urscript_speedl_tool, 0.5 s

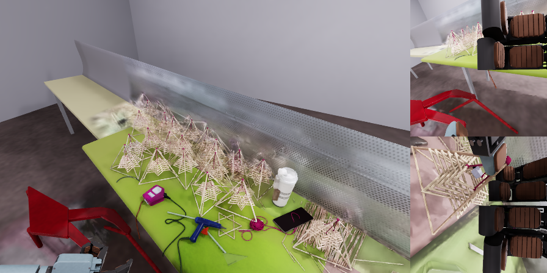R 680 592 -5, 18 93 31, -98 16 11, 0, tips -71 -86 94, -68 -97 102, -40 -88 82, -14 -81 62, 5 -92 52. L -360 713 311, -31 47 82, 95 8 32, 147, tips -81 47 121, -118 210 87, -92 222 82, -12 82 61, 8 92 53. Base. Camera 788, 1 56 83, 100 -1 0

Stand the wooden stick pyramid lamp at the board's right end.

speedl(in_tool([0.109, 0.038, 0.059, 0.02, -0.02, 0.04]), a=5) # right
rq_move(255) # right
set_thumb([-0.001, -0.002, -0.002]) # right
set_index([-0.001, -0.002, 0.001]) # right
set_middle([0.000, 0.000, 0.000]) # right
set_ring([0.000, 0.000, 0.000]) # right
set_little([0.000, 0.000, 0.000]) # right
speedl(in_tool([0.000, 0.000, 0.000, 0.00, 0.00, 0.00]), a=5) # left
rq_move(1) # left
set_thumb([0.000, 0.000, 0.000]) # left
set_index([0.000, 0.000, 0.000]) # left
set_middle([0.000, 0.000, 0.000]) # left
set_ring([0.000, 0.000, 0.000]) # left
set_little([0.000, 0.000, 0.000]) # left
set_base([0.000, 0.000, -0.002])
